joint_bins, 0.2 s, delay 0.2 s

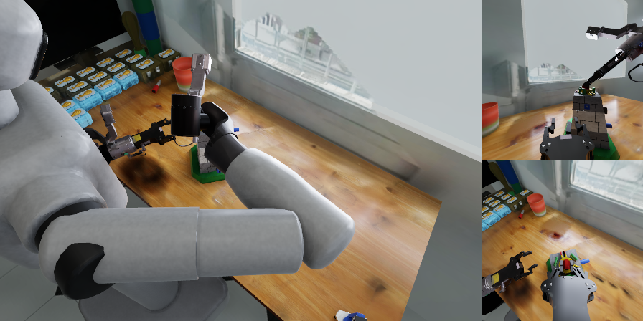R joints 84 44 -89 -128 117 26 -54, 402 16 225, 59 47 -66, 62 -79 -1, 17. L joints -14 65 84 -119 -19 -36 57, 344 143 136, 93 -35 8, -35 -94 0, 51. Camera 49 -447 735, 45 43 -78, 69 -73 0

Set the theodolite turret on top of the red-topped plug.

131 153 131 123 123 146 151 64 128 127 128 129 128 127 128 188
